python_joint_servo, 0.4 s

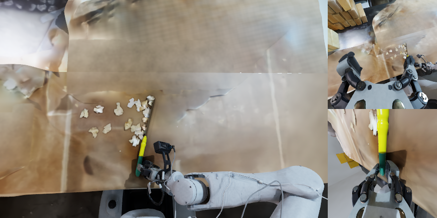R joints -24 -41 -19 -133 56 30 -26, 225 22 19, 29 66 -69, -13 -69 -72, 17. L joints 10 15 -64 -122 -27 12 -70, 360 344 486, 77 -23 -59, -28 -96 1, 120. Camera 294 -5 877, 19 -8 -98, -2 -100 8
right.servo_j([-0.420, -0.715, -0.333, -2.319, 0.971, 0.529, -0.447])
right.gripper.move(0.017)
left.servo_j([0.183, 0.267, -1.123, -2.128, -0.470, 0.209, -1.226])
left.gripper.move(0.120)

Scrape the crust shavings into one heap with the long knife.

right.servo_j([-0.412, -0.771, -0.267, -2.342, 1.057, 0.596, -0.493])
right.gripper.move(0.000)
